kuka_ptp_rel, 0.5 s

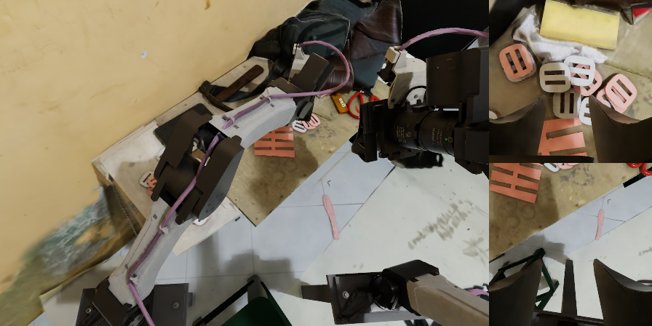R joints 11 64 64 -51 1 0, 268 -219 200, 62 10 -78, 18 -98 1, 61. L joints -43 142 120 -26 -19 -22, 478 -119 43, 69 -20 -69, -25 -97 2, 50. Camera 25 56 619, 44 -5 -89, -5 -100 3

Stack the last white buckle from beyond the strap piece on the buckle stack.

R: GRIP(61.2)
L: PTP_REL {A1 0.18, A2 1.16, A3 0.13, A4 -0.01, A5 -0.40, A6 0.70}
L: GRIP(50.6)
